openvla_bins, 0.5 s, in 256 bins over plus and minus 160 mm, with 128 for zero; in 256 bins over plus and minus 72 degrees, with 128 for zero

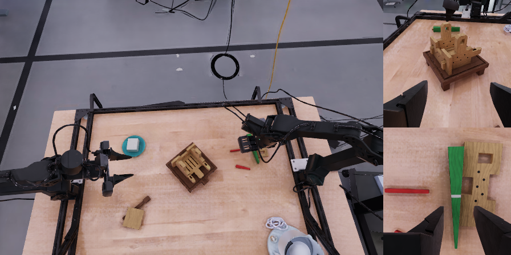R 262 69 997, -5 24 97, 98 -19 10, 26. L -216 134 854, 91 -2 42, 22 87 -44, 59. Camera 996, -1 -44 -90

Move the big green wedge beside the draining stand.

128 140 156 132 127 127 76 128 128 128 128 128 128 175
